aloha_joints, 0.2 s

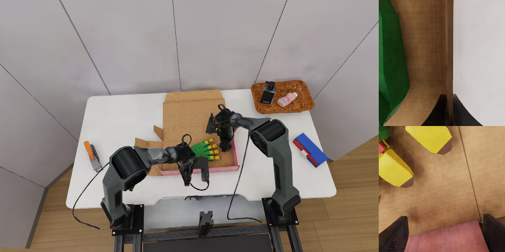R joints 29 122 -74 -14 53 -33, 320 -159 25, -5 -19 -98, 96 -28 1, 72. L joints -56 111 -56 1 41 31, 177 47 45, 1 2 -100, -100 -2 -1, 2. Camera -147 23 1051, 48 0 -88, -4 -100 -2
[-0.977, 1.942, -0.978, 0.020, 0.713, 0.548, 0.03, 0.503, 2.135, -1.285, -0.238, 0.931, -0.576, 0.72]

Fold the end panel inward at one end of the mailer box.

[-0.954, 2.007, -0.977, -0.003, 0.656, 0.510, 0.00, 0.512, 2.127, -1.267, -0.239, 0.925, -0.566, 0.56]
